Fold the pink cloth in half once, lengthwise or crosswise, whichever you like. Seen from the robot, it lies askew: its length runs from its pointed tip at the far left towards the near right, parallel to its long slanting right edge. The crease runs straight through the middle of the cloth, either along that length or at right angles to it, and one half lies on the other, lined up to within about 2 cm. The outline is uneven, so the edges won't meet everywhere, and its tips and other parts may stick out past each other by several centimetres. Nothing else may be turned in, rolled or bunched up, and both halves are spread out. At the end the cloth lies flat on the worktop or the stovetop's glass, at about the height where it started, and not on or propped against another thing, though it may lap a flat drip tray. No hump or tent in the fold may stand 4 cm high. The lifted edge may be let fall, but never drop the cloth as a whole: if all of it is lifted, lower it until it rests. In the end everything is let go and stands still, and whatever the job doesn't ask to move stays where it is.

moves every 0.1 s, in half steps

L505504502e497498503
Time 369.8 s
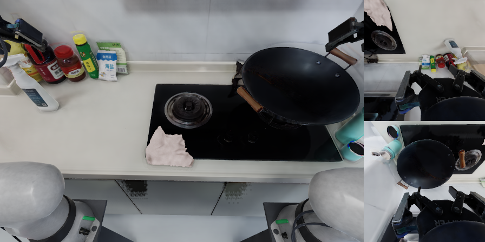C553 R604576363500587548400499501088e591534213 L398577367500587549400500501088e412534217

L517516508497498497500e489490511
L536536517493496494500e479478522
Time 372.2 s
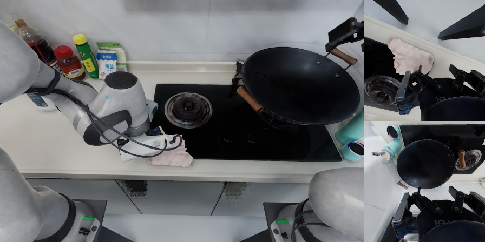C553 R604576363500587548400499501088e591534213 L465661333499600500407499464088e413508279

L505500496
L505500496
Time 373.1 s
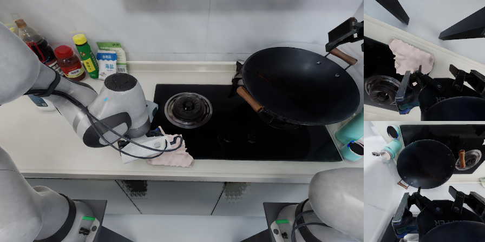C553 R604576363500587548400499501088e591534213 L466661332500600500407500463088e413508279

L501512502500500500460
L503522503500500500460
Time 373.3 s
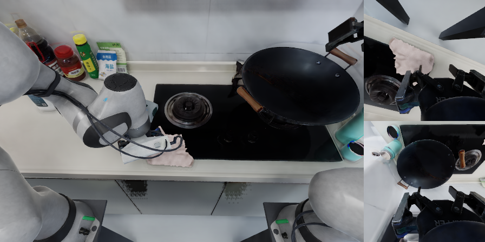C553 R604576363500587548400499501088e591534213 L466661332500600501407500463087e413508279

L503530503498500501460
L502530504498500501467
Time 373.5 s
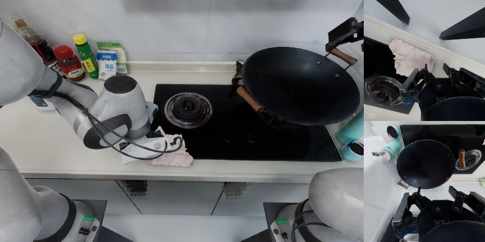C553 R604576363500587548400499501088e591534213 L466662332501600501407501463055e415508280

L502528504498500501482
L502526506498500501492
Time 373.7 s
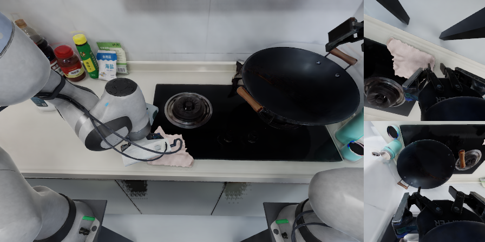C553 R604576363500587548400499501088e591534213 L466665332501600501407501463037e417509283

L502524506
L503522507
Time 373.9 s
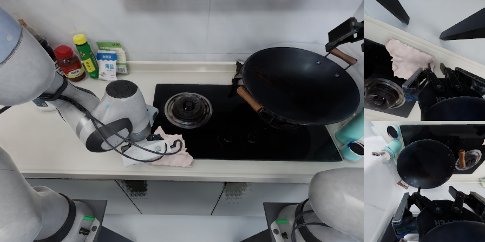C553 R604576363500587548400499501088e591534213 L466666332501600501407501463037e418509284

L503520507
L503518507
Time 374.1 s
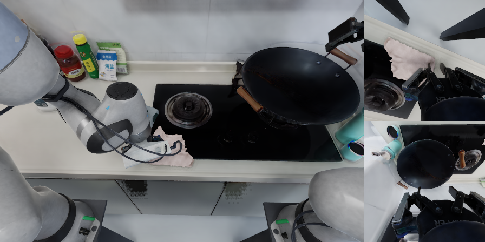C553 R604576363500587548400499501088e591534213 L466667332501600500407501463037e420509286

L504514509
L504510509
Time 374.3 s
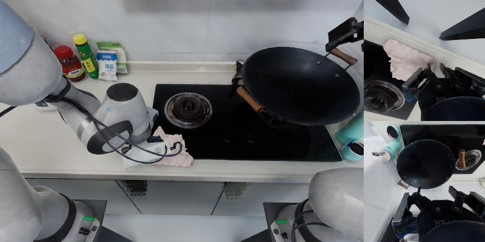C553 R604576363500587548400499501088e591534213 L466668332501600500407501463037e421509287

L504506509
L504504509
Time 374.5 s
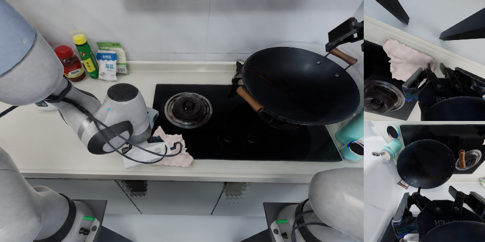C553 R604576363500587548400499501088e591534213 L466668332501600500407501463037e421509287

L504502509
L503502507
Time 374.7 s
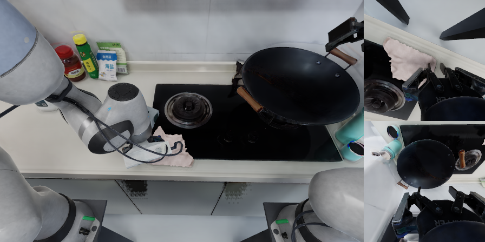C553 R604576363500587548400499501088e591534213 L466668332501600500407501463037e421510287

L501502506
L497502503
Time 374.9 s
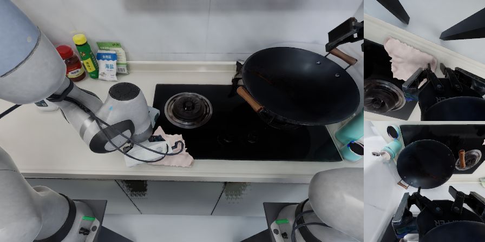C553 R604576363500587548400499501088e591534213 L467669333501600500407501463037e422510288

L496502502
L496500502
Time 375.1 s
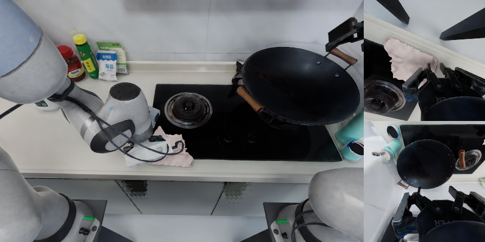C553 R604576363500587548400499501088e591534213 L467669333500600500407500463037e422510288

L496500502
L496500502
L496500502
L496500502
L496500502
L496500502
L496500502
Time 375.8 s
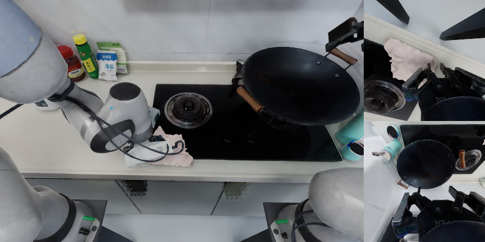C553 R604576363500587548400499501088e591534213 L467669333500600500407500463037e422510288

L496500502501500502463
L496500500500500500463
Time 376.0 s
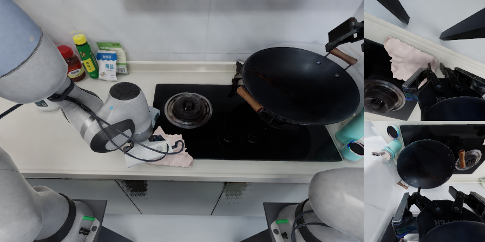C553 R604576363500587548400499501088e591534213 L467669333500600500407500463028e422510288

L497500499500500500465
L494502496499502503481
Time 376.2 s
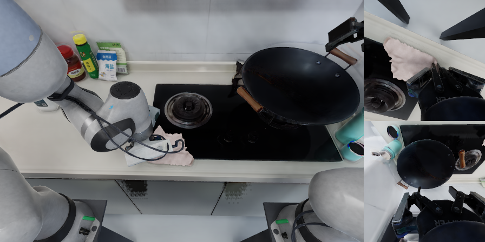C553 R604576363500587548400499501088e591534213 L467669333500600500407500462009e422510288

L496502495501502502491
L497500497500502500491
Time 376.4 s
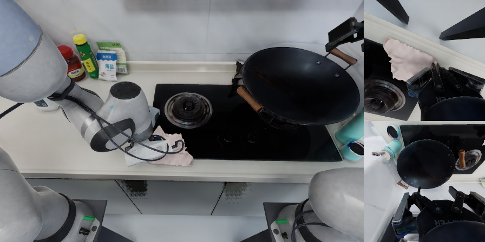C553 R604576363500587548400499501088e591534213 L466669333500600500407500463009e422510288

L498500496500500500491
hold
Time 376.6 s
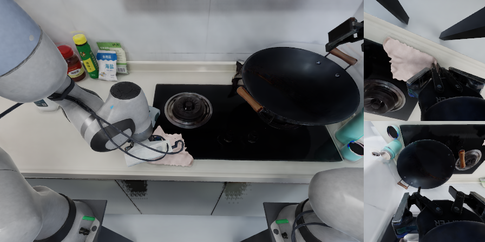C553 R604576363500587548400499501088e591534213 L466669333500600500407500463009e422510288

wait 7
L504472500
L508444503500496500491
L526416511498496505491
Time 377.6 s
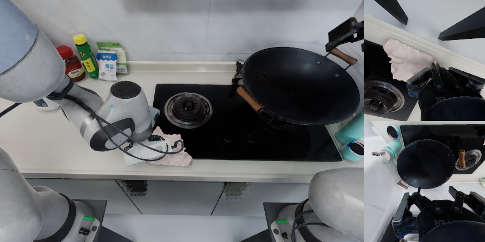C553 R604576363500587548400499501088e591534213 L466667332498600498407498463009e420509286

L551392522499496507491
L577394532499498509491
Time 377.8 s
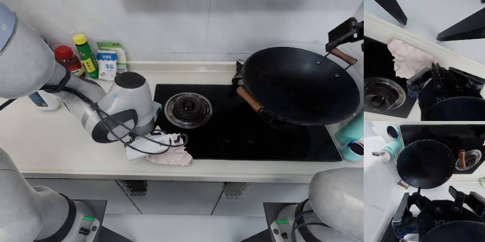C553 R604576363500587548400499501088e591534213 L468661334495600497408495462009e417509282

L594408536499500509491
L589432529498500510491
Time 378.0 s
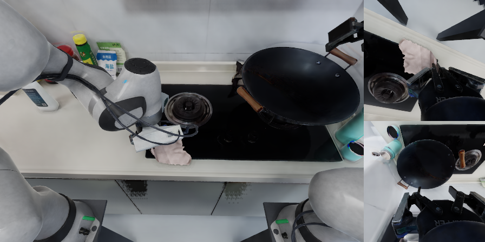C553 R604576363500587548400499501088e591534213 L473654336494600496408493462009e415508280

L592462532497500512491
L598484536496502515491
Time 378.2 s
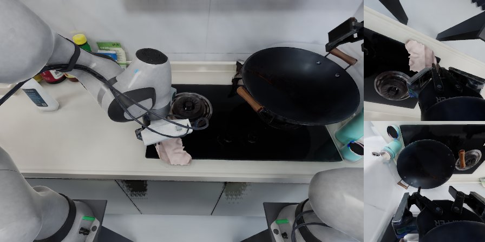C553 R604576363500587548400499501088e591534213 L478650338491600496408490461009e417509281

L596500535496502515491
L601522537496502515491
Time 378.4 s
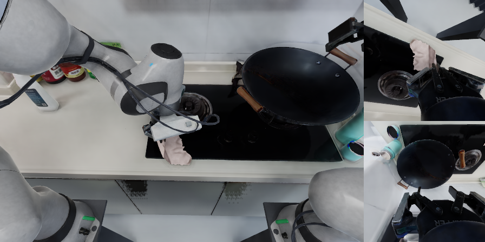C553 R604576363500587548400499501088e591534213 L483650340488599495408487462009e421509285

L603536537494500516491
L590538531495500513491
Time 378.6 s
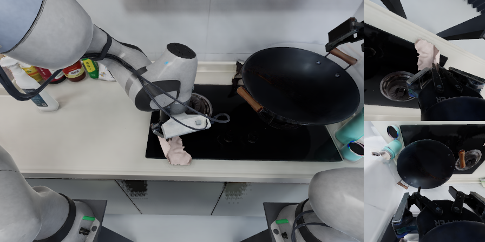C553 R604576363500587548400499501088e591534213 L488652343485599494409484462009e427511290

L582542528495500513491
L571542524496502511491
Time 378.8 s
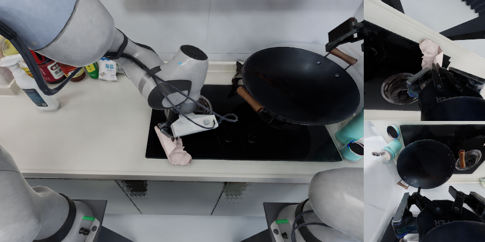C553 R604576363500587548400499501088e591534213 L492655344482598492410480462009e432513295

L562538519498502510491
L555530516499502507491
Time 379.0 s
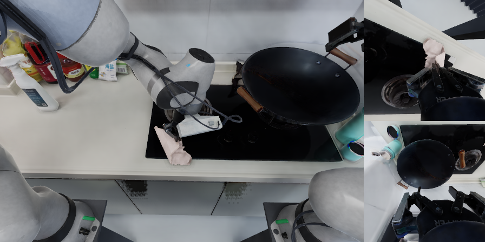C553 R604576363500587548400499501088e591534213 L495658346480598491410478462009e436515299

L549524512501502506491
L541518511
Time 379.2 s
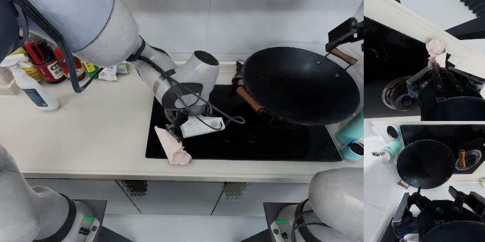C553 R604576363500587548400499501088e591534213 L497661347479597491410477463009e439517301

L538516508
L535514507
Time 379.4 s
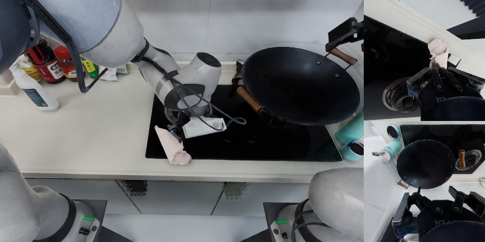C553 R604576363500587548400499501088e591534213 L498662347478597490410476463009e440518302

L533514506
L533514506501500502491
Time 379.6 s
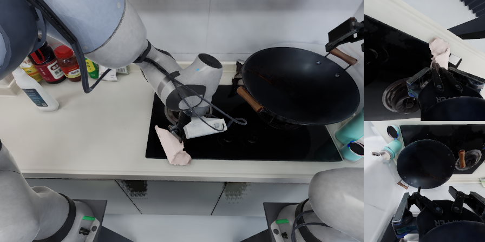C553 R604576363500587548400499501088e591534213 L499663347478597490410476463009e441519303

L533512506
L530508504
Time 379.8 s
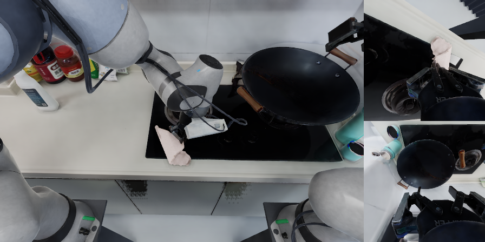C553 R604576363500587548400499501088e591534213 L499664347478597490411476463009e442519304

L529504503
L527500502
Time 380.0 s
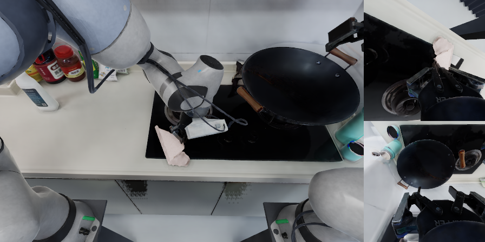C553 R604576363500587548400499501088e591534213 L499665348478597490411475463009e443520304

L527498502
L527496502
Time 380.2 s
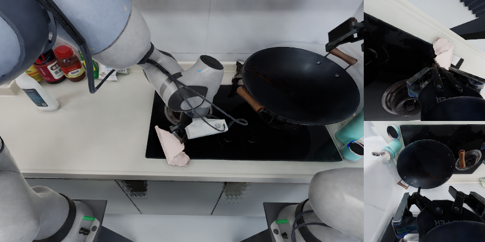C553 R604576363500587548400499501088e591534213 L500665348478597490411475463009e443520304

L525496502
L522498501
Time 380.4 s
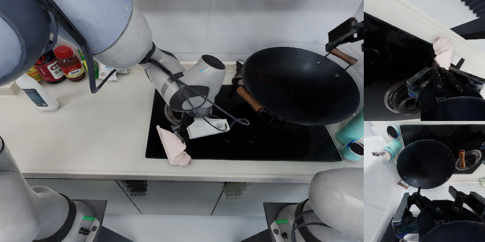C553 R604576363500587548400499501088e591534213 L501664348478597490410476463009e443520304

L515500500
L506502499
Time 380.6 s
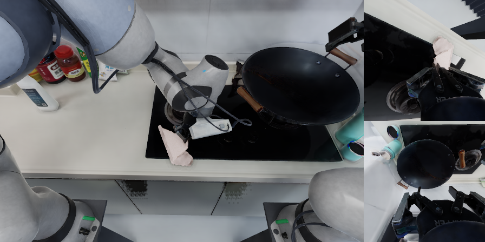C553 R604576363500587548400499501088e591534213 L503664348478597491410476463009e444520304

hold
hold
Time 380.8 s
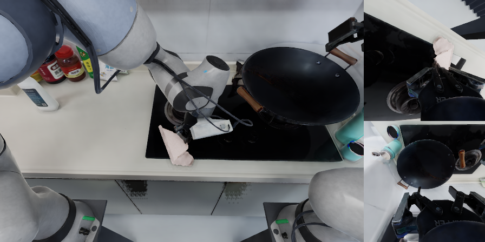C553 R604576363500587548400499501088e591534213 L503665348477597491410476463009e444521305

L496498502
L496498502
L496498502
L496498502
L496498502
L496498502
L496498502
L496498502
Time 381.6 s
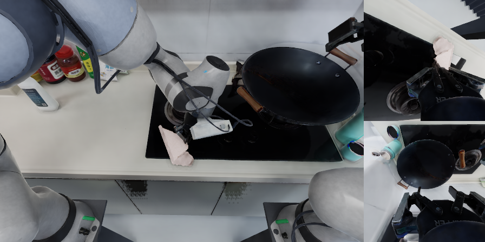C553 R604576363500587548400499501088e591534213 L503665348477597491410476463009e444521305

L496496502500500500522
L498494501500500500522
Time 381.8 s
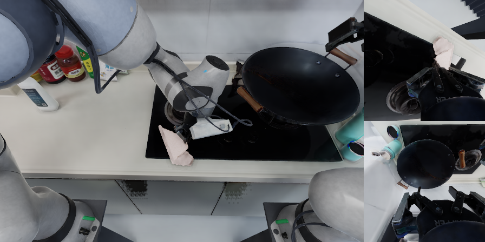C553 R604576363500587548400499501088e591534213 L503665348477597491411475463015e444521305

L496448500504500489540
L494402501507502482540
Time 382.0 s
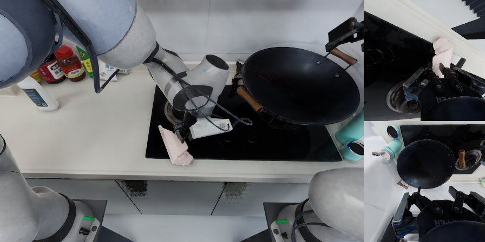C553 R604576363500587548400499501088e591534213 L503663349478597491410477462038e443520304

L482362503510502472540
L467338499512502467540
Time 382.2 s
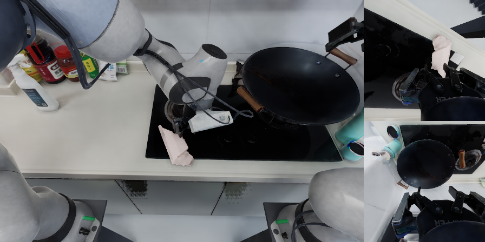C553 R604576363500587548400499501088e591534213 L503654351483598495409483462062e438516299

L466376486508502473532
L469424478503502481520
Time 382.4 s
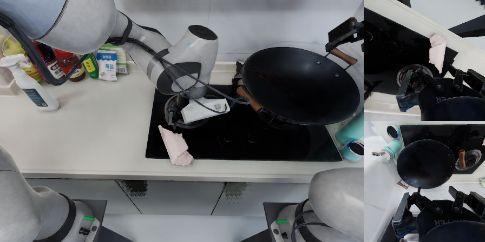C553 R604576363500587548400499501088e591534213 L500643352489599498409489461084e430512293

L483470475500502489508
L496500476495502493500
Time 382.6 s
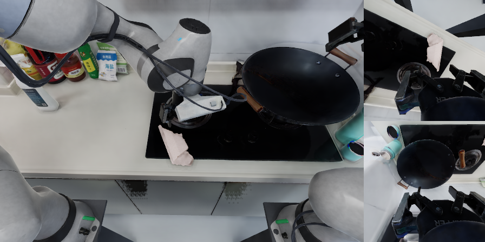C553 R604576363500587548400499501088e591534213 L498640351491600500408491461088e426511289

L506510482495502493500
L509510485495502493500
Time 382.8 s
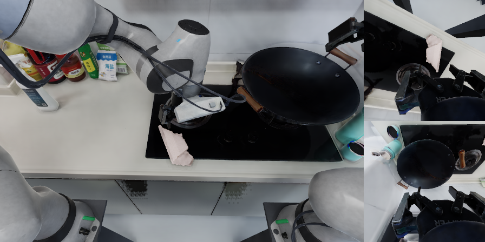C553 R604576363500587548400499501088e591534213 L498641350491600498408491461088e426510289

L511506491497502493500
L509504496
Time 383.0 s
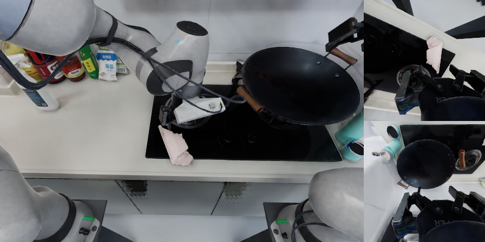C553 R604576363500587548400499501088e591534213 L499641349493600497408492462088e426510289

L506502499
hold
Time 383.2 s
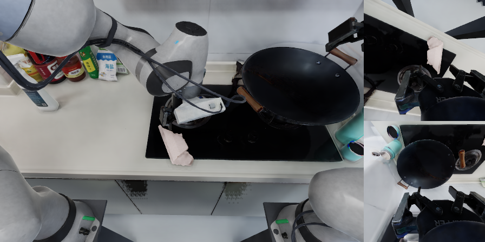C553 R604576363500587548400499501088e591534213 L499641349494600497408493462088e426510289

hold
hold
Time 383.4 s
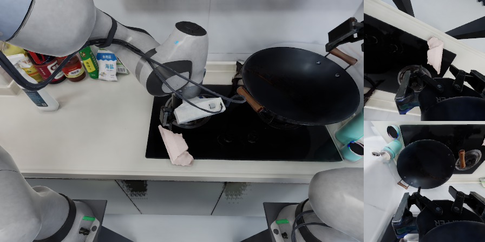C553 R604576363500587548400499501088e591534213 L499641349494600497408493462088e426510289

hold
hold
